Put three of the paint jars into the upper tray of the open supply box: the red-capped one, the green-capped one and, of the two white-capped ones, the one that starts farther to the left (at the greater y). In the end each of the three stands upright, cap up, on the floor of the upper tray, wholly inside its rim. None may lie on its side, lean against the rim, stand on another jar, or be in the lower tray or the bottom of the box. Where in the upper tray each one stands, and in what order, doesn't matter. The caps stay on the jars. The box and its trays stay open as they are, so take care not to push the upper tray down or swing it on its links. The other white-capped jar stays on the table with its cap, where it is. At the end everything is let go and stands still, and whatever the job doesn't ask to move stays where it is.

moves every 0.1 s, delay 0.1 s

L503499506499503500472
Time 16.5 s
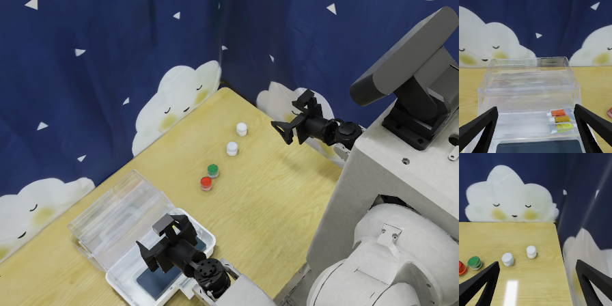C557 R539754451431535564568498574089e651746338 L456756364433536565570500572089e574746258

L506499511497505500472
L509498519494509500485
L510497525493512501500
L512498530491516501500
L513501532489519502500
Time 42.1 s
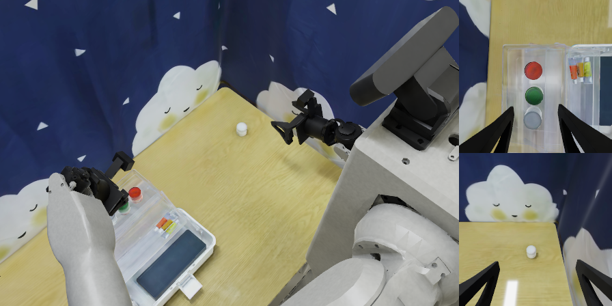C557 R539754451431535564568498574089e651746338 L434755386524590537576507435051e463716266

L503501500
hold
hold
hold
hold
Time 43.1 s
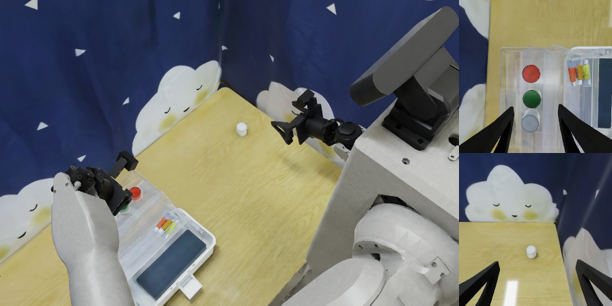C557 R539754451431535564568498574089e651746338 L436755386523590537576507435051e464716266

hold
hold
hold
hold
hold
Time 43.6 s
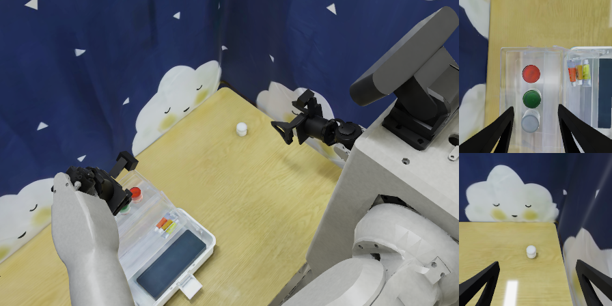C557 R539754451431535564568498574089e651746338 L436755386523590537576507435051e464717266

done
